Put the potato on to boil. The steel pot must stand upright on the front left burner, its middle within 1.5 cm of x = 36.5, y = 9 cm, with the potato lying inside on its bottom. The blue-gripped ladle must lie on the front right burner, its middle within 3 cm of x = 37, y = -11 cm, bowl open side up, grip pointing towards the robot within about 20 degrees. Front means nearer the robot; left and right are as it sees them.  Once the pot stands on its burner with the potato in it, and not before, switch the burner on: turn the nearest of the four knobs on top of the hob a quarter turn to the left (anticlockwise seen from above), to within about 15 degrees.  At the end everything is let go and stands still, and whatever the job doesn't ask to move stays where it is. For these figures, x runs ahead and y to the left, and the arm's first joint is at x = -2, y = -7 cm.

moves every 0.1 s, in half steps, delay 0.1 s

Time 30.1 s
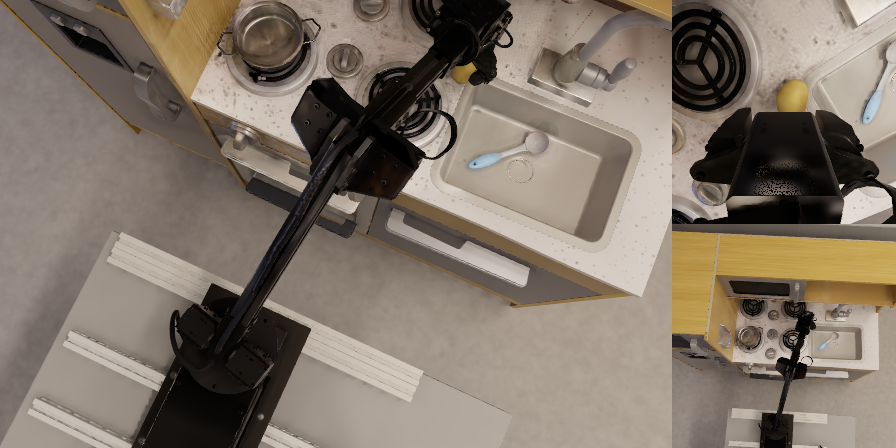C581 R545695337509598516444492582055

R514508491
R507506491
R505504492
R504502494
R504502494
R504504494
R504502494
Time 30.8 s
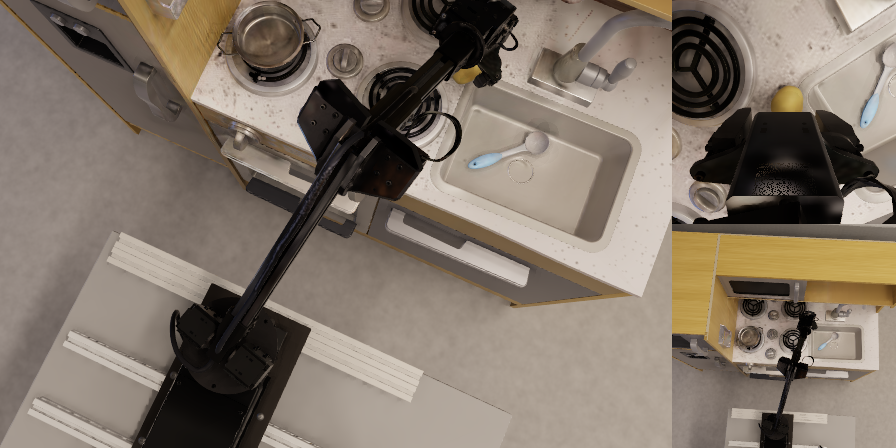C581 R546696336508598516445491583055

R503500497
hold
hold
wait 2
R501524502
R502546506
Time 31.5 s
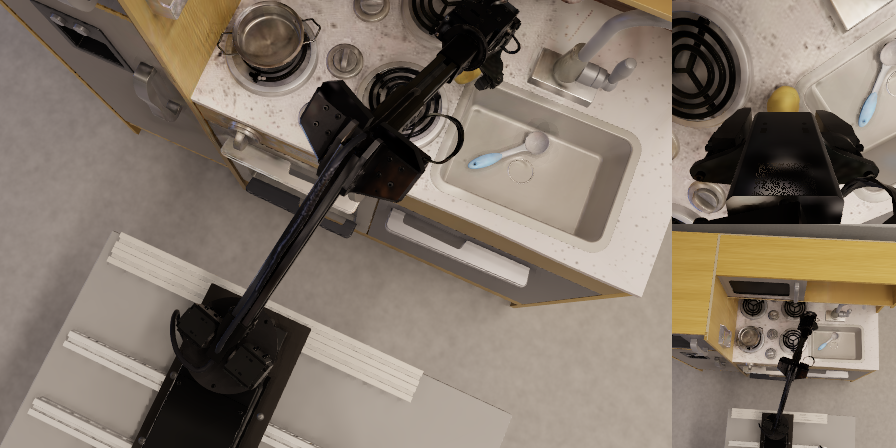C581 R547698336507599515446491584055

R501558504
R501560504
R501538504
R501520502
R501504504501500497460
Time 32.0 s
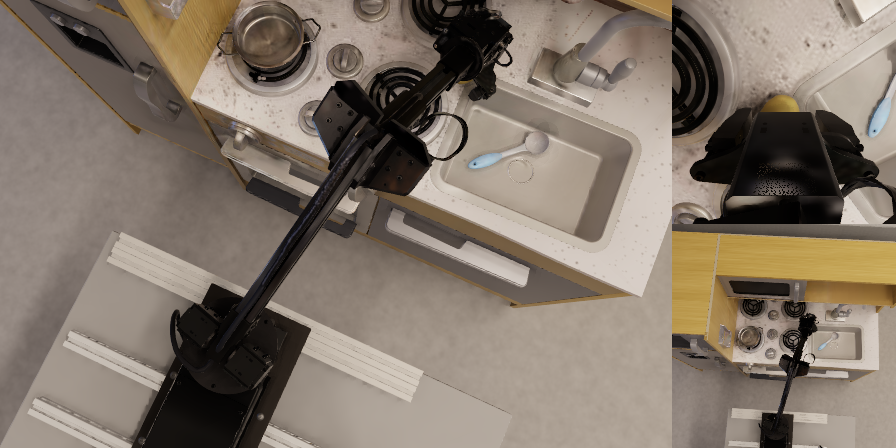C581 R547707336507599514446492584049

R501504502502500499460
R499506503502500499460
R499504503502500499470
R499504503500500500471
R500502500500500500471
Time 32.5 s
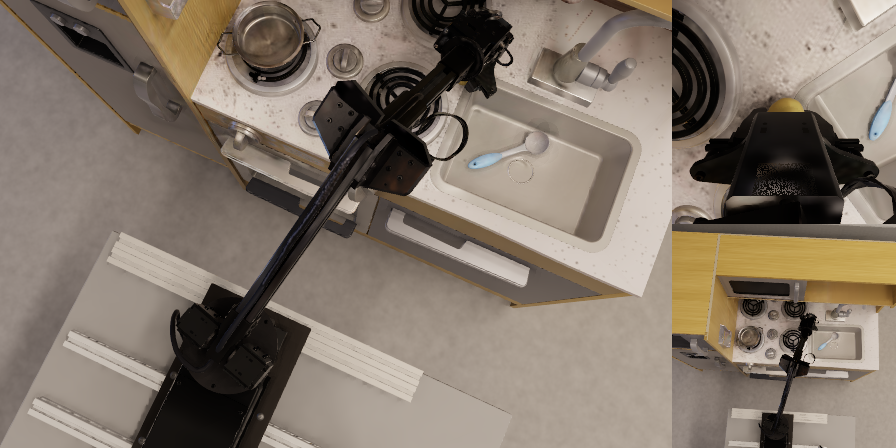C581 R547707336507599515446491584030

R497488499
R496472495
R496454495
R496440495
R500450500
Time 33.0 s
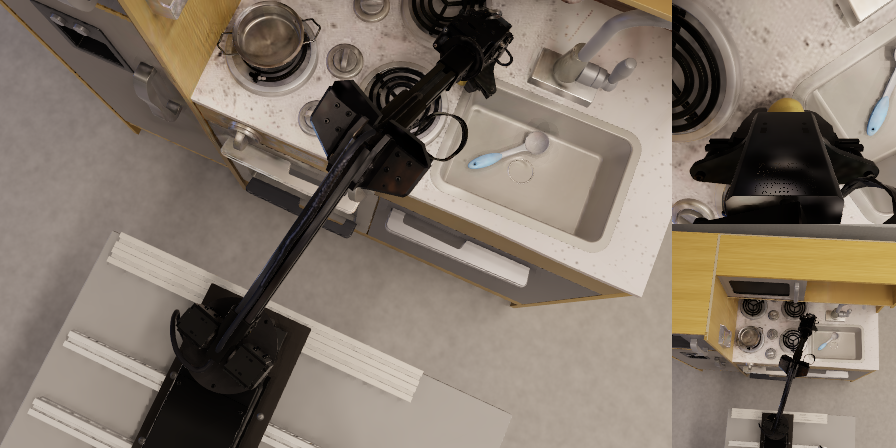C581 R547703336507599515446491584030

R500472500
R499490498
R499494496
R499494496
R499492498
R499494498
